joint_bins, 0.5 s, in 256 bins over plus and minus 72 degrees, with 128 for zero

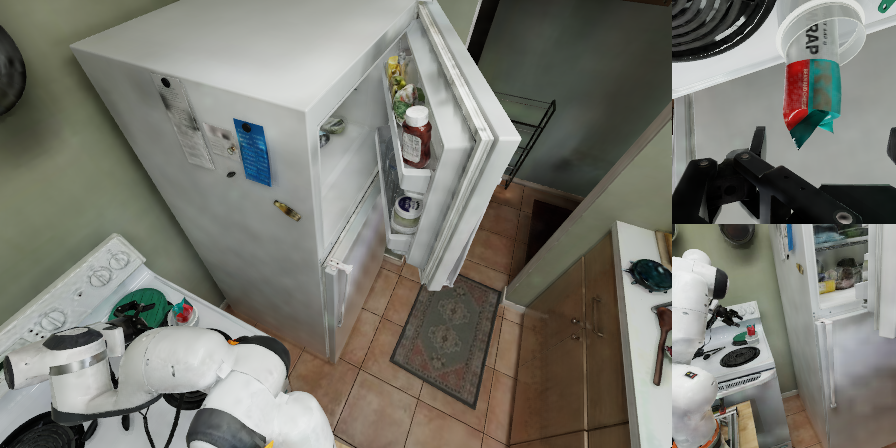R joints 45 28 54 -95 -68 88 137, 614 -202 163, -12 -72 -68, 92 -34 20, 88. Camera -2 -45 1056, 24 -59 -77, -93 -38 1

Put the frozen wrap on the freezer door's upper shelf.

128 128 129 128 128 127 128 255
